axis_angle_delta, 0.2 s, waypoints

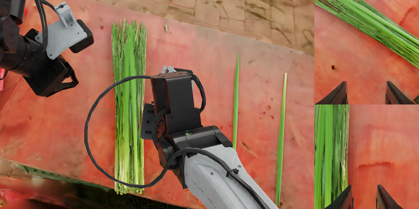R 340 -40 119, 64 11 -76, 15 -99 -2, 26. L 340 160 184, 41 -36 -84, -65 -76 1, 42. Camera 4 -9 718, 51 -2 -86, 19 -97 13

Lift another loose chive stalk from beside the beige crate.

right position: 1.3 -6.9 1.0; rotation: 0.50 0.85 0.14 1.1; gripper: 2.6
left position: 0.7 -3.4 0.5; rotation: -0.13 -0.07 -0.99 15.5; gripper: 4.2
